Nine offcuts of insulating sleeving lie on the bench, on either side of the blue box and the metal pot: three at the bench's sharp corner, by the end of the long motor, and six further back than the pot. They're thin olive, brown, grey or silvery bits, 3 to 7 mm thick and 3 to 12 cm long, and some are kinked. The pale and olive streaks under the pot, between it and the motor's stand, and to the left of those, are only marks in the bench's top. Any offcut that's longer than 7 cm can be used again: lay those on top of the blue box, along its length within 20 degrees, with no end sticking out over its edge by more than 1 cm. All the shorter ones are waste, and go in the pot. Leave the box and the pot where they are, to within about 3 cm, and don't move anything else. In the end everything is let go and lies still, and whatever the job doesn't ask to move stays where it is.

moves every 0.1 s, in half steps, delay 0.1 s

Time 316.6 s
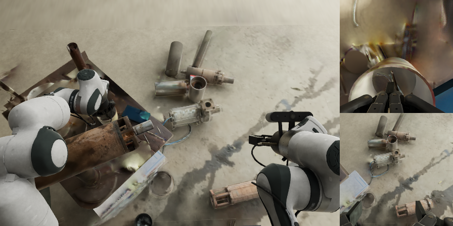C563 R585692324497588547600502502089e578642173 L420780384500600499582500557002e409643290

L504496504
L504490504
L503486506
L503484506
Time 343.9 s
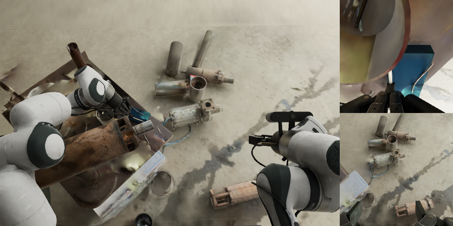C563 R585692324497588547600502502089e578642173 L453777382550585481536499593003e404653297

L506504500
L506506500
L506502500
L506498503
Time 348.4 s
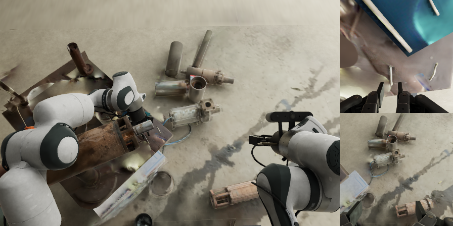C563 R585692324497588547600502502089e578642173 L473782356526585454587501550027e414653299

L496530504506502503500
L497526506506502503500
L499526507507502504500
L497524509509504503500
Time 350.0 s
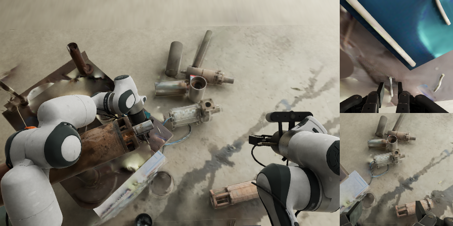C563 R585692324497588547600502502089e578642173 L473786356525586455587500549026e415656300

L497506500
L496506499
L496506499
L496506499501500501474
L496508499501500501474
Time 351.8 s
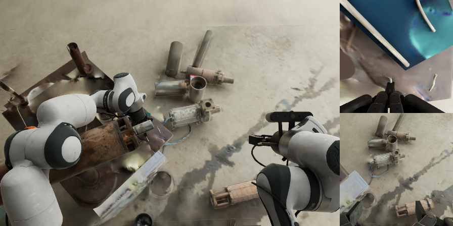C563 R585692324497588547600502502089e578642173 L470781362524589461587499550002e414652298

L373384536519492518498
L367392528519492518498
L370398525517492520498
L373404522517492520498
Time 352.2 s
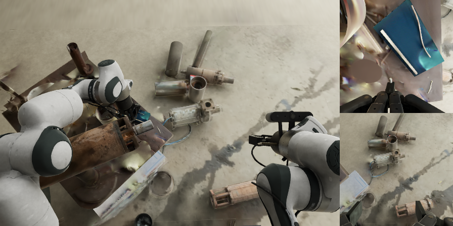C563 R585692324497588547600502502089e578642173 L452766373518595473584499554002e412643291

L376410525519492518498
L387428522516492515498
L397446517514494514498
L408464517513494513498
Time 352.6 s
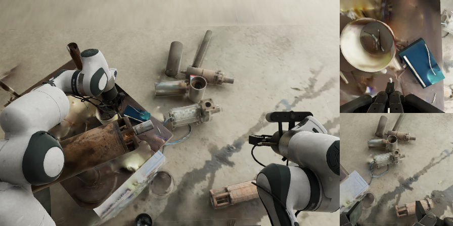C563 R585692324497588547600502502089e578642173 L435755381511598484582500557002e411637285

L414482520513494510498
L414494523513494510498
L423500520511494508498
L437526514511494508498
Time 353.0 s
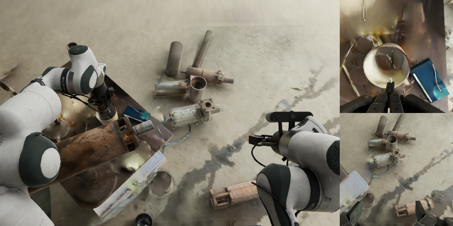C563 R585692324497588547600502502089e578642173 L421753387505600492580501559002e409636283

L451552511513494510498
L477576498511494508498
L500590486510492507498
L512572481507492504498
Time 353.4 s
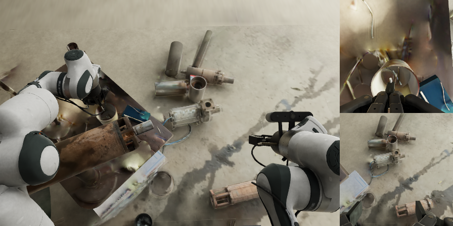C563 R585692324497588547600502502089e578642173 L416760389501600499580500560002e408637284

L518562479503494503498
L514550480501494501498
L508540483499494501498
L507540484499494501498
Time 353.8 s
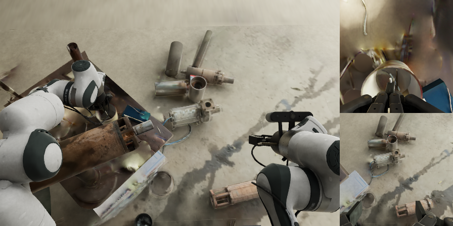C563 R585692324497588547600502502089e578642173 L419769387500600500580500560002e408639287

L505536486499494501498
L505534486500494500498
L505530486500494500498
L503522486500494500498
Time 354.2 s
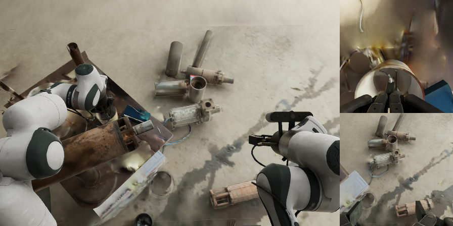C563 R585692324497588547600502502089e578642173 L420774387500600500580500560002e409641288

L503520486500494500498
L503520486500494500498
L504522484497494500498
L504522484497494500498
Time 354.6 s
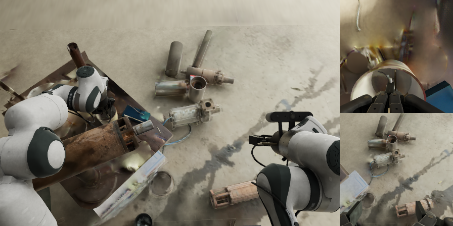C563 R585692324497588547600502502089e578642173 L420776387500600500580500560002e409642289

L504518487497494500498
L501512490500494500498
L500508492500494500498
L498504490500492500498
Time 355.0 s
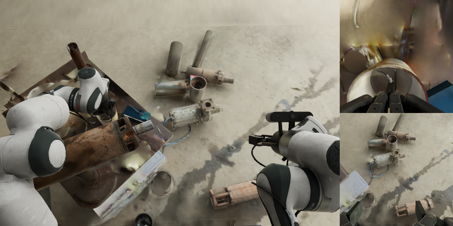C563 R585692324497588547600502502089e578642173 L421777386500600500580500560002e409642290

L498504490500492500498
L500504489500494500498
L500504489
L498502490
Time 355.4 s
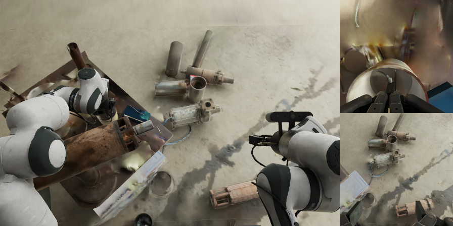C563 R585692324497588547600502502089e578642173 L421778386500600500579500561002e409642290

L498500493
L497496497
L497494497
L499494499
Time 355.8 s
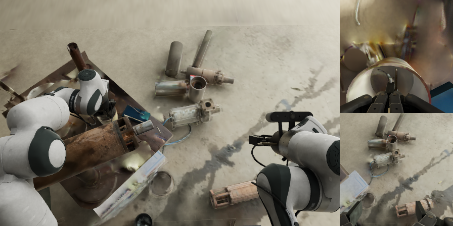C563 R585692324497588547600502502089e578642173 L421779385500600500578500562002e408642290

L500494497
L501494499
L503496497
L503496497
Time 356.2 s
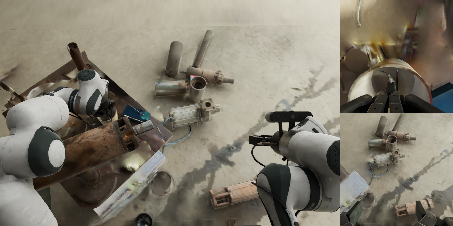C563 R585692324497588547600502502089e578642173 L420778385500600500578500562002e408642289

hold
hold
hold
hold
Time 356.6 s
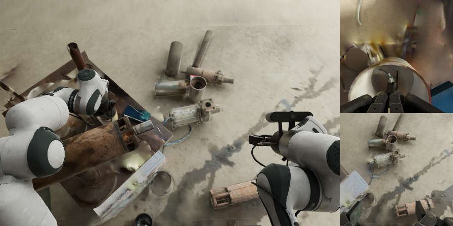C563 R585692324497588547600502502089e578642173 L421778385500600500578500562002e408642289

hold
L500502500499500501514
L501502501500500500512
L504478501500500500510
L509454503
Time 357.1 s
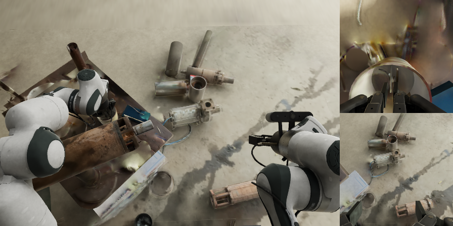C563 R585692324497588547600502502089e578642173 L421778385500600500579500562015e409641288

L517412505497498500500
L523378502497496500500
L547386506496490499500
L568408510496488499500
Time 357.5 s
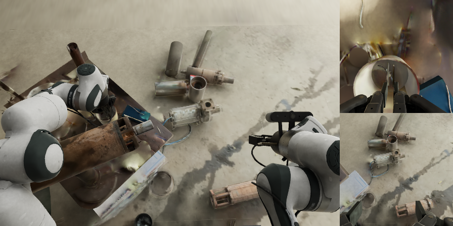C563 R585692324497588547600502502089e578642173 L424765387499600502578499562015e410637285

L578442512496486499500
L589482517496486499500
L594510521494484497500
L584522523494486497500
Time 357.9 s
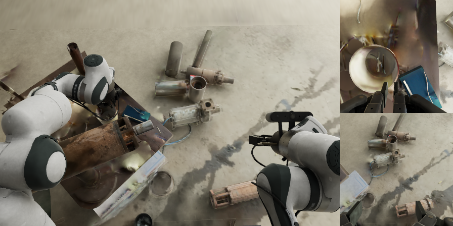C563 R585692324497588547600502502089e578642173 L437757388499600502574500567015e415635283

L581538528494486497500
L580550533494484497500
L558546532496486499500
L557552533497488500500
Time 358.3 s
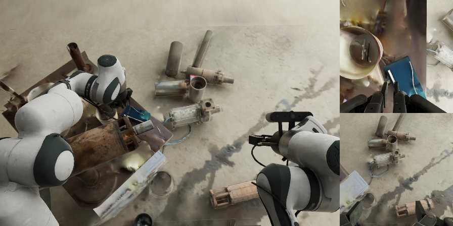C563 R585692324497588547600502502089e578642173 L447761389500600501571499571015e418638286

L554556536497488500500
L540546533499490501500
L537552533499490501500
L530554532499490501500
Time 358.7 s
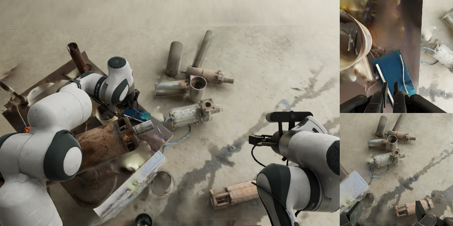C563 R585692324497588547600502502089e578642173 L455767390501600500567500574015e421642291

L523550531500492503500
L517550528501494501500
L513548527
L509544525
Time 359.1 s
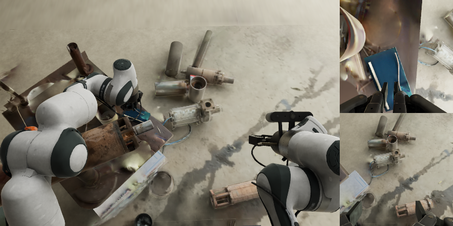C563 R585692324497588547600502502089e578642173 L457772391501600499566500575015e422646294

L506540525
L505532524
L505530524
L506530523
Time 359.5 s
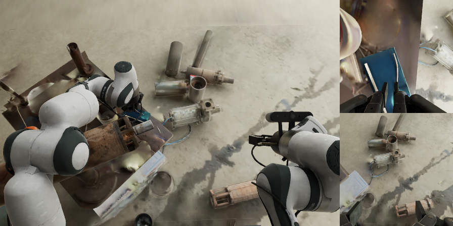C563 R585692324497588547600502502089e578642173 L457775391501600499566500576015e422647295

L505534521
L505534521
L505530521
L505524521
